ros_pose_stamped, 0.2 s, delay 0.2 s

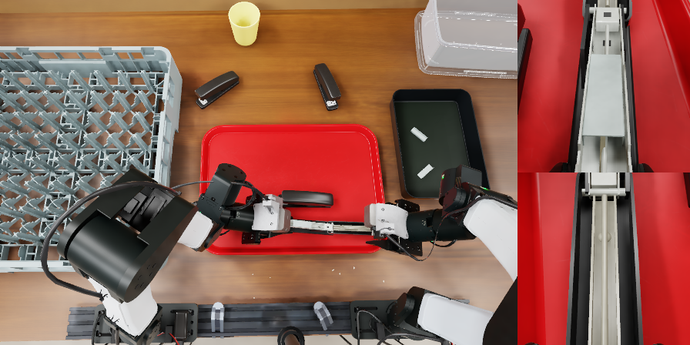R 170 -209 42, 5 59 -80, 99 -11 -2, 46. L 191 -32 17, -8 -88 -47, -100 9 0, 29. Camera 64 30 785, 31 0 -95, -2 -100 0
right_pose: {position: {x: 0.1701, y: -0.2094, z: 0.0416}, orientation: {x: -0.709, y: -0.632, z: -0.226, w: 0.217}}
right_gripper: {position: 0.0460}
left_pose: {position: {x: 0.1910, y: -0.0315, z: 0.0166}, orientation: {x: 0.577, y: -0.634, z: 0.348, w: 0.380}}
left_gripper: {position: 0.0289}

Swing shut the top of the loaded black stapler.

right_pose: {position: {x: 0.1701, y: -0.2135, z: 0.0310}, orientation: {x: -0.712, y: -0.631, z: -0.227, w: 0.209}}
right_gripper: {position: 0.0463}
left_pose: {position: {x: 0.1884, y: -0.0304, z: 0.0156}, orientation: {x: 0.575, y: -0.636, z: 0.343, w: 0.383}}
left_gripper: {position: 0.0000}
